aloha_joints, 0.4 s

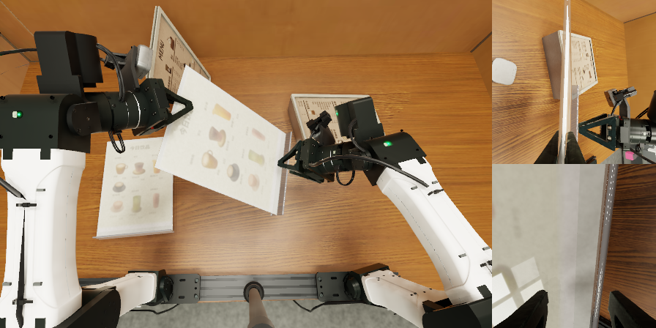R joints 14 82 66 -53 -40 32, 270 -71 205, 12 70 -71, -12 -70 -71, 42. L joints -1 86 103 -71 42 -22, 334 136 364, 43 -68 -59, -8 -68 72, 3. Camera 67 29 793, 34 0 -94, -1 -100 0
[-0.018, 1.503, 1.796, -1.234, 0.735, -0.378, 0.03, 0.240, 1.424, 1.147, -0.922, -0.705, 0.555, 0.45]

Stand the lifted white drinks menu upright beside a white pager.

[-0.021, 1.501, 1.806, -1.224, 0.747, -0.383, 0.00, 0.239, 1.435, 1.139, -0.932, -0.682, 0.550, 0.48]
